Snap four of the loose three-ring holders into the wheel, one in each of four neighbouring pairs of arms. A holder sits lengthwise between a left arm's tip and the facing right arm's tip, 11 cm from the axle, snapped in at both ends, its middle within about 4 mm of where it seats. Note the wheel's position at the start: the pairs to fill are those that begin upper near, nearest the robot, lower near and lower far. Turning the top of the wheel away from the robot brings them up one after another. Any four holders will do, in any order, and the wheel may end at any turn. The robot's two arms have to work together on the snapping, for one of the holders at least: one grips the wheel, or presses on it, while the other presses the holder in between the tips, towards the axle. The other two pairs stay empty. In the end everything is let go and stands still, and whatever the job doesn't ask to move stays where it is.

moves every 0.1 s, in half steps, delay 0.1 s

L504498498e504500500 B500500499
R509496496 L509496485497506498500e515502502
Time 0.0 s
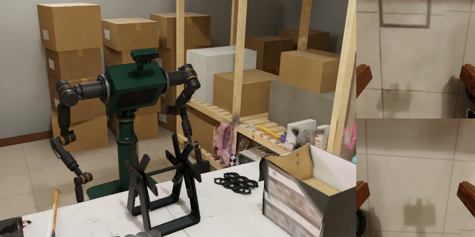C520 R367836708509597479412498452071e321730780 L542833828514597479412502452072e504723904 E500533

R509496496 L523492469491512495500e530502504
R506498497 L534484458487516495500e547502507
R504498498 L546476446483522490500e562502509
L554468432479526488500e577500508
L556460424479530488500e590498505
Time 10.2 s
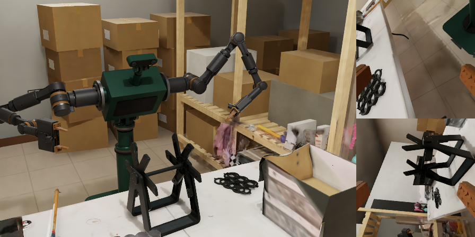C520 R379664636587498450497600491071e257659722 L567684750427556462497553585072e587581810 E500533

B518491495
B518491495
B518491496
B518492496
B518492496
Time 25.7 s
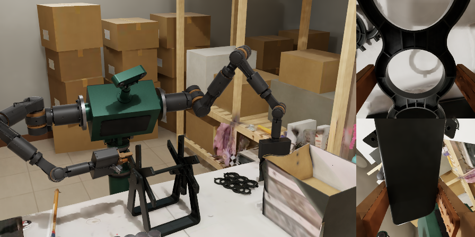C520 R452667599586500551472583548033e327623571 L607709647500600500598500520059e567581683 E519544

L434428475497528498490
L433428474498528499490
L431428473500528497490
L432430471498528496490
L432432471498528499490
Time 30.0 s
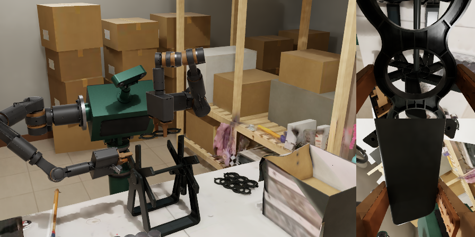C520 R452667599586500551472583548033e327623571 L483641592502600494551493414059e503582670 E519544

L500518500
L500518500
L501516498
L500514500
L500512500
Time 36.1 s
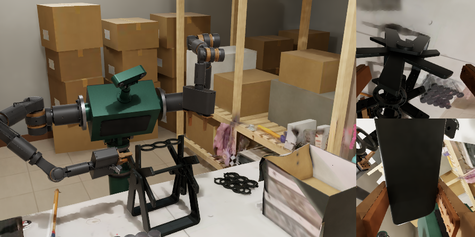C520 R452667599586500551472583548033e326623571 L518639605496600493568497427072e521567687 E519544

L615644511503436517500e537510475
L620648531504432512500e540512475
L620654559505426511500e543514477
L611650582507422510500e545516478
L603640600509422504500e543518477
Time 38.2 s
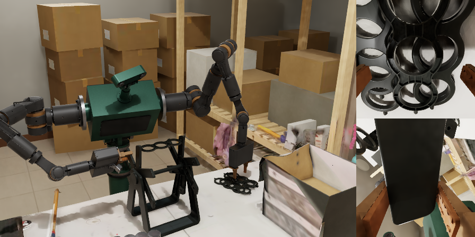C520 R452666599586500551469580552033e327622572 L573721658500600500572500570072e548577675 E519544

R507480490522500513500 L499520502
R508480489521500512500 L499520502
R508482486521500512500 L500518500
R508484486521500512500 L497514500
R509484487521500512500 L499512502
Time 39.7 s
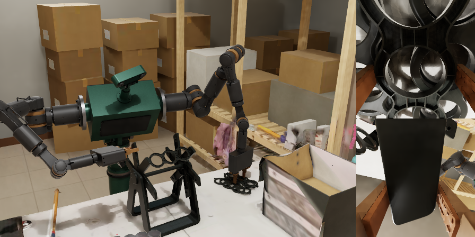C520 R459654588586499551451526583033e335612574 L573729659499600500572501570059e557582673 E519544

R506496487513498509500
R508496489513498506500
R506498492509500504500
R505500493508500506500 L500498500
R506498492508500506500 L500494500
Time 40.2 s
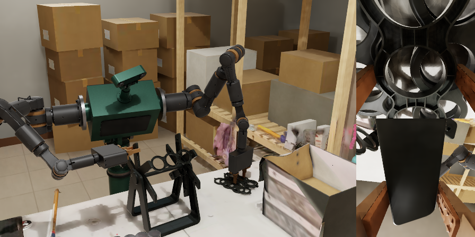C520 R461652585586500551449514585033e338612575 L573729659499600500572501570059e557582673 E519544

R505498493507500505500 L500492500
R505498493507500505500 L500492500
R505500493509500504500 L500494500
R503500495508500503500 L502494501
R503500495 L502494501
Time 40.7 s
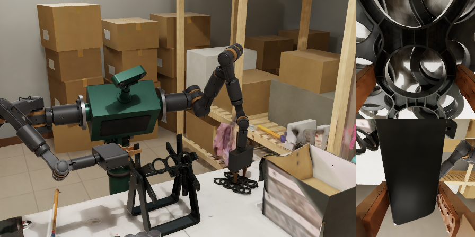C520 R462652583586500551449505586033e340612575 L573727659499600500572500570059e555581673 E519544

R502500497503500502500 L500494500
R502500497505500503500 L500496500
R502500497 L501496498
R502500497503500502500 L500496500
R502500497 L500496500
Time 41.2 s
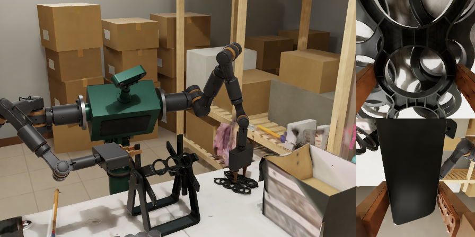C520 R463652582586500551449501586033e341612575 L573726659499600500572500570059e553580673 E519544

R502500497503500502500 L500494500
L500494500
R502500497503500502500 L501496498
R502500497505500503500 L502496501
R502500497 L502496501
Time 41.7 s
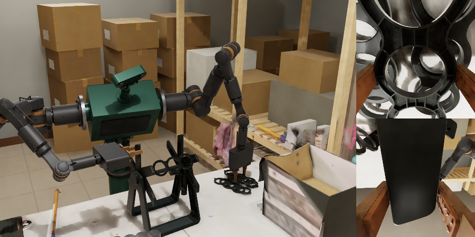C520 R463651581586500551449497586033e341612575 L573725659499600500572500570059e552579673 E519544

R502500497503500502500 L500496500
L500496500
hold
hold
hold
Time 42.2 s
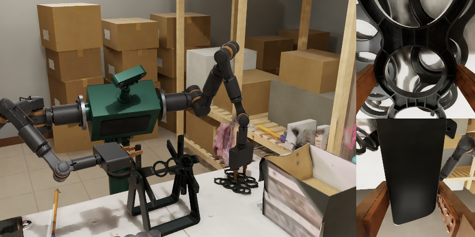C520 R463651580586500551449495586033e342612575 L574724659499600500572500570059e551579674 E519544

hold
L500488500
L498474499
L496456492498516499490
L493442490498530496490
L484424481498534496490
L474412474498536496490
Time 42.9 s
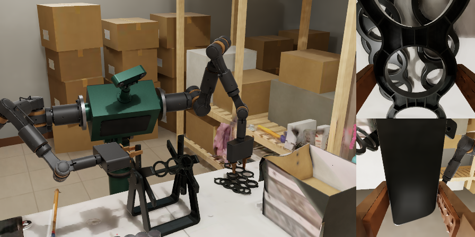C520 R463651580586500551449495586033e342612575 L571713657499600500581501559059e540573678 E519544

L468410470498538496490
L464414465498536496490
L462416461498536496490
L457418460498538496490
L456422459496536495490
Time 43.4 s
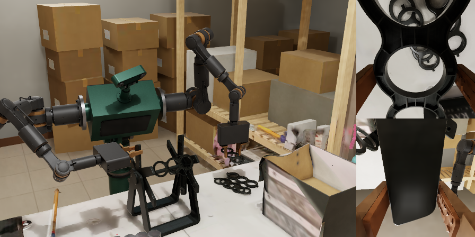C520 R463651580586500551449495586033e342612575 L562692650501600499595499530059e520565688 E519544

L453422459498536496490
L454422458498538496490
L452422456498538496490
L451424458498536496490
L451424458498536496490
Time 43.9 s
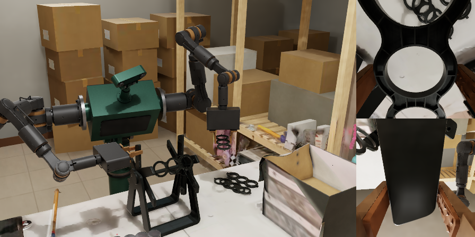C520 R463651580586500551449495586033e342612575 L548668638503600496600496492059e509563700 E519544

L453424459498538496490
L451424458497538498490
L453424459498536499490
L453422459500536497490
L453422462498536496490
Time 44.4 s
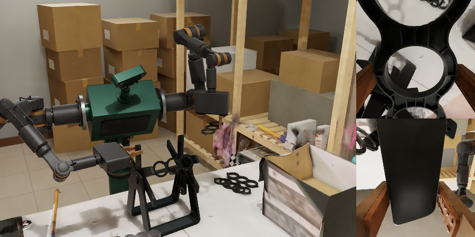C520 R463651580586500551449495586033e342612575 L534647627504600493590493457059e507562704 E519544

L455418463498538496490
L465432470500536497490
L473444476498534499490
L483462486498524499490
L490476490498516499490
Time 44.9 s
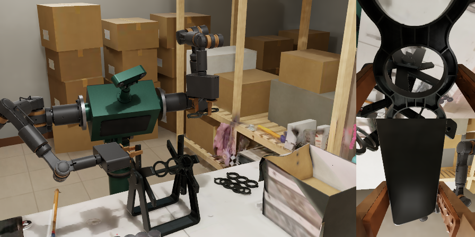C520 R463651580586500551449495586033e342612575 L525629619504600491573491432059e510562702 E519544

L493490495500508500490
hold
hold
hold
L494504488501502498490e497504490
L472508463501506496490e492514467
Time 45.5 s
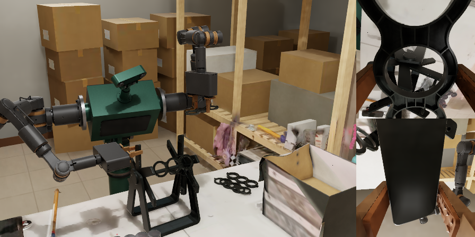C520 R463651580586500551449495586033e342612575 L523626617504599490567490427059e510563700 E519544

L440518436500510493490e484526440
L409530418500514493490e478540421
L384544415501518496490e475550411
L368552421500520500490e474558413
L369552439502518504490e476558424
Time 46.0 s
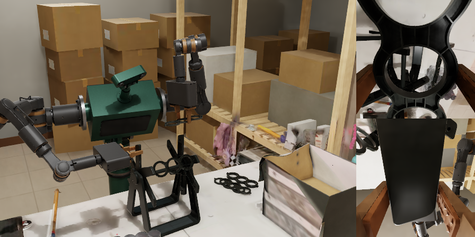C520 R463651580586500551449495586033e342612575 L501632599508599489557486419059e506572684 E519544

L390544461501516506490e480550442
L432530481501510506490e489530467
L475512494e495514487
L497504498
hold
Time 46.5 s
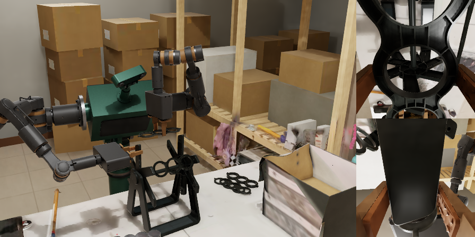C520 R463651580586500551449495586033e342612575 L482640591503599489550489414059e502580673 E519544

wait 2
L499508502
L499516502498500499490
L500518503
L500514503
L500514500
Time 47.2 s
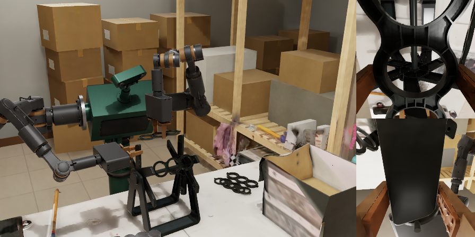C520 R463651580586500551449495586033e342612575 L482643592503599489550489414059e501580674 E519544

L500516500
L500516500
L501514498
L501512498
L500510500
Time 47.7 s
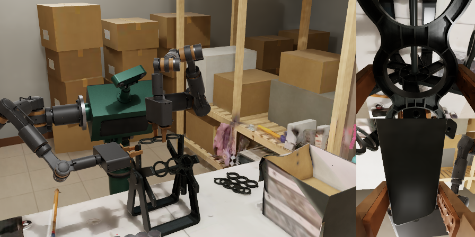C520 R463651580586500551449495586033e342612575 L482647592503599489550489414059e501580674 E519544

L500512500
L500512500
L502510501
L502508501
L500506500
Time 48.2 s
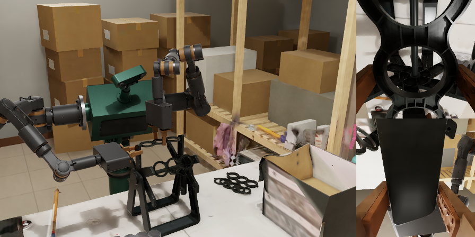C520 R463651580586500551449495586033e342612575 L482650592503599489550489414059e501580674 E519544

L501506498
L501506498
L500506500
L500506500
L500506500
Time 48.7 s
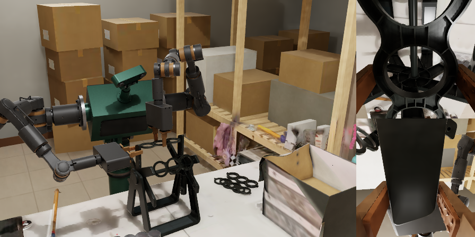C520 R463651580586500551449495586033e342612575 L482651591503599488550488414059e501580674 E519544

L500504500
L500504500
L500504500
L500506500
L500506500
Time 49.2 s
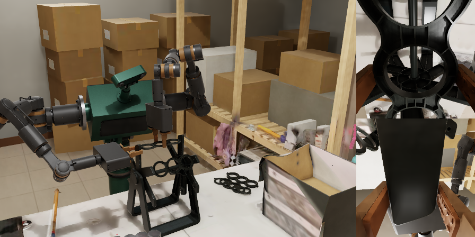C520 R463651580586500551449495586033e342612575 L482652591503599488550488414059e501580674 E519544

L500504500
L500504500
L500506500
L500506500
L500506500
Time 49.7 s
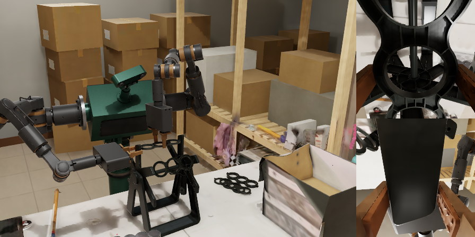C520 R463651580586500551449495586033e342612575 L482652591503599488550488414059e501579675 E519544

L502506501
L500500500
hold
L502504501
L502504501
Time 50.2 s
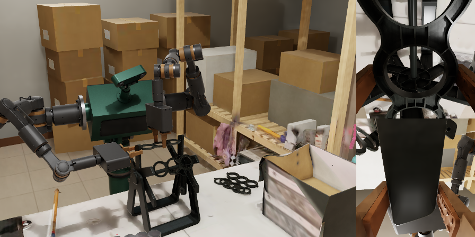C520 R463651580586500551449495586033e342611575 L482652591503599488550488414059e501579675 E519544

L500504500
R501502498502500501529 L500504500500500500514
R501502498502500501529 L500504500500500500514
R500502500500500500521 L502504501500500500511
R500502500501500498510
hold
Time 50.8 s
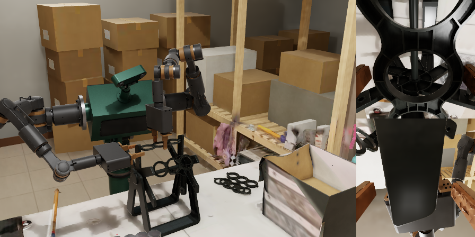C520 R463651580586500551449494586061e342611575 L482653591503599488550488414072e501579675 E519544

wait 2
R491502496498500499500 L500496500
R483502493496500499500 L499490502
R479504495492500497500 L500488503
R478504499490500493500 L502488501
R478506507485500490500 L503486502
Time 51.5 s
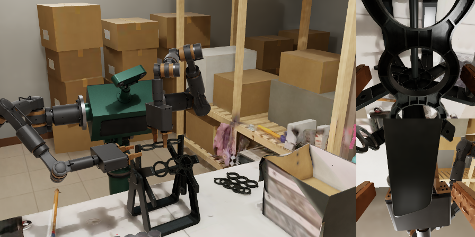C520 R461652580586500551449499586061e340612575 L482651592503599488550488414072e501579675 E519544

R478508514479500488500 L505484503
R485506511484500491500 L503488502
R488506513484500491500 L505490503
R488510521478500487500 L508488503
R490508517484500488500 L508490503
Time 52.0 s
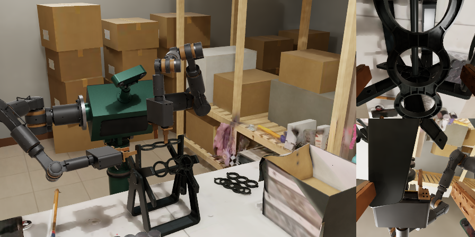C520 R456653583586500552449520584061e335612575 L483647593503599488550488414072e502578677 E519544

R490510515483500490500 L507490505
R487514518478500487500 L508488506
R490512515482500487500 L509492504
R490514515481500489500 L509492504
R490516517478500487500 L511490505
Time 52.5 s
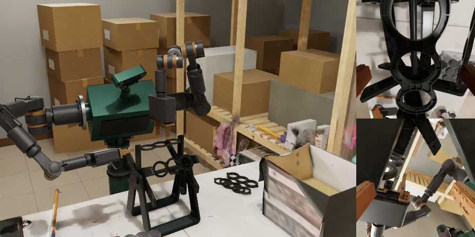C520 R453656588586500552453542578061e330613574 L485644594503599487550488414072e503576678 E519544

R492514514483500490500 L509492504
R491516513483500490500 L509492504
R490520515478500487500 L513490507
R492518511484500488500 L511492505
R493518513484500488500 L509494504
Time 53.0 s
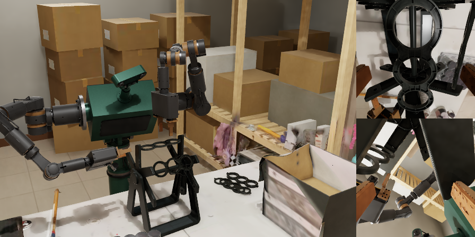C520 R451659592586501552459561568061e327616574 L487641596503599487550488414072e505575680 E519544

R494522515478502487500 L510492507
R495518511483500490500 L510492507
R499518512483500490500 L513492507
R502522514479500488500 L514490508
R500516510490500493500 L509494504
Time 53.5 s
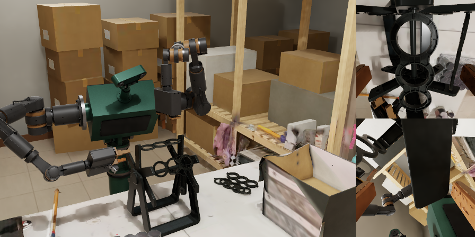C520 R449664595586501551467577555061e325620573 L490639597503599487550488414072e506573682 E519544

R506510509493500495500 L509494504
R512510511491500496500 L513490507
R513508512495500497493 L513490506
R515504510498500499493 L511494505
R508504506500500500469 L511494505
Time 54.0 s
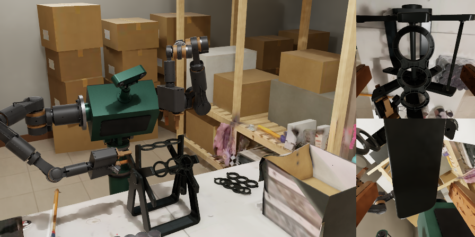C520 R451667598586501551472584547056e325623571 L493636599503599487550487414072e508571684 E519544

R503502502500500500472 L511492505
R502502501500500500481 L511492505
R500500500500500500492 L511494505
R501492496509500504494 L514490508
R506484492519500511494 L519484511
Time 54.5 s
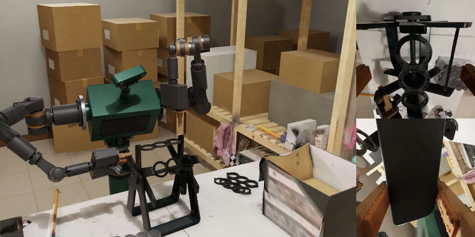C520 R452667599586501551471583548033e326623571 L496633601503599487550487414072e510570686 E519544

R508480489526500516494 L522480513
R509474484528500515504 L524478515
R510476483529500518500 L526478516
R511478481529500518500 L526478516
R512478479530500516500 L524476515
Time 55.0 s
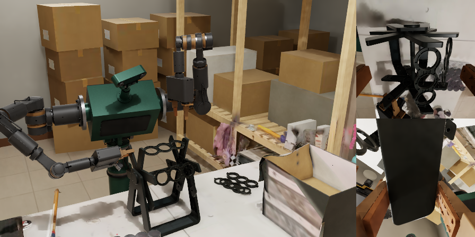C520 R454661595586500551460563567033e329618573 L503628605503599487550488414072e514567690 E519544

R512480479527500517500 L524476515
R508490489515500510500 L514486508
L504498501
hold
hold
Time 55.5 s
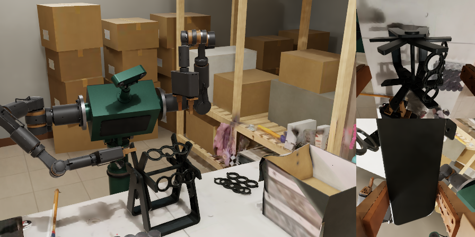C520 R456657592586500551455547576033e332614574 L507624608503599488550488414072e516566693 E519544

L508506496502496501500e503502495
L525522489500486503500e510502493
L551546480499474504500e520502490
L575568477498462506500e529504486
L595588477500450507500e539504483
L608608486501442508500e547508479
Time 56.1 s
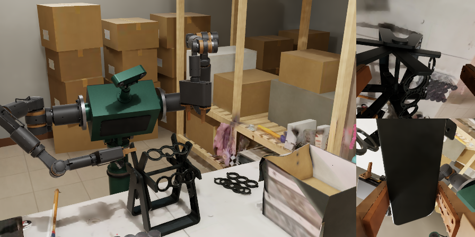C520 R456657592586500551455547576033e332614574 L520635604503599487570489429072e521566691 E519544

L619628499501436508500e552510478
L620642517503432510500e557512479
L615652538503430510500e562514478
L609656558503428510500e562518478
L591658579506428512500e562520478
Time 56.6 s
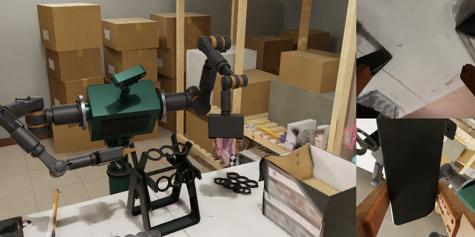C520 R456657592586500551455547576033e331614574 L551671607503599489599495486072e535569685 E519544

L573650594509430509500e562524478
L555642603510434507500e560524481
L535622603507440507500e555524485
L516606602508446506500e550524489
L506586592508452506500e544522490
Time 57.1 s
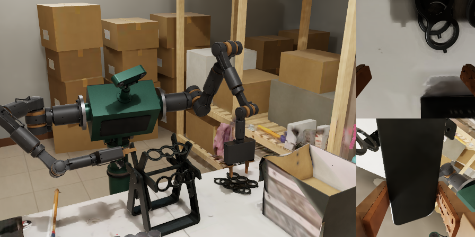C520 R456657592586500551455547576033e331614574 L567708632501600496588501547072e550574681 E519544

L495566575507462505500e535518493
L492544556505472503500e525514496
L494526533503484502500e514508498
L498510513e506504499
L499502504
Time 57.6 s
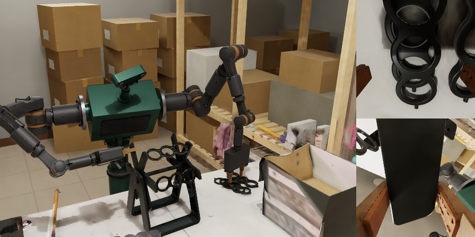C520 R456657592586500551455547576033e331614574 L567721647499600500573500569072e558578679 E519544

hold
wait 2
R501500496503500502500 L498512499
R502498494508500503500 L500520497
R506496492511500505500 L500522500
R506494492511500508500 L498522499
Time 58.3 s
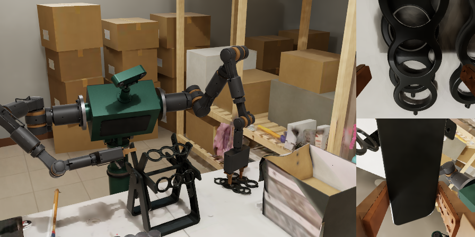C520 R457656592586500551454544577033e332614574 L566723648499600501572500569072e559580678 E519544

R507494490511500508500 L498522499
R507496490513500506500 L499520502
R507496490513500506500 L499518502
R505496489513500506500 L499516502
R505496489513500506500 L500514500
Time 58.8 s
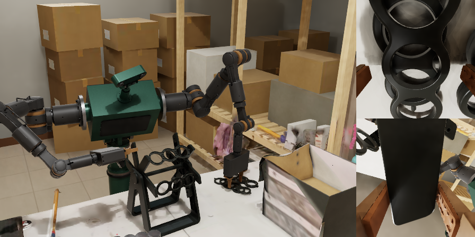C520 R458655589586500551451532581033e334613574 L566728647499600501573500569072e561583675 E519544

R507496490511500508500 L500512500
R507498490511500508500 L499508502
R507498490513500506500 L499506502
R507498490511500505500 L500504500500502500460
R507498490510500507500 L500502500500502500460
